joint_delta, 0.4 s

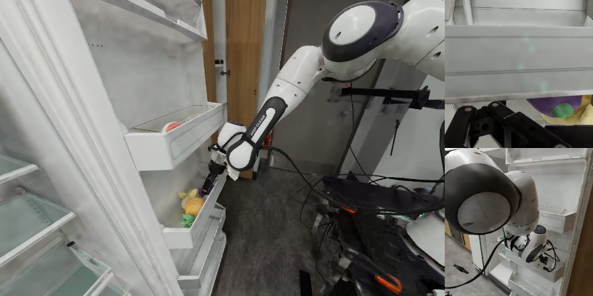R joints -35 60 25 -102 -22 174 -9, 692 -74 42, 35 19 -92, -13 98 15, 88. Camera 412 369 521, 35 -82 -45, -92 -38 -3

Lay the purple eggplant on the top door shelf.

R500507502503501498500500
